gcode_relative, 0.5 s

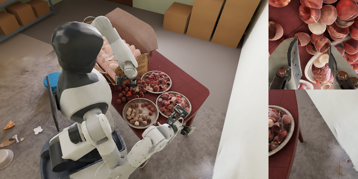R 458 -344 288, 93 25 -27, 26 -97 -3, 126. L 369 161 85, 19 13 -97, 39 90 20, 32. Camera 3 -717 1123, 25 61 -75, 93 -38 0

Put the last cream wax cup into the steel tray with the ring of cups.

T2 G91 G1 X9.5 Y-1.0 Z-13.6 A0.0 B0.3 C-0.4 S32.1
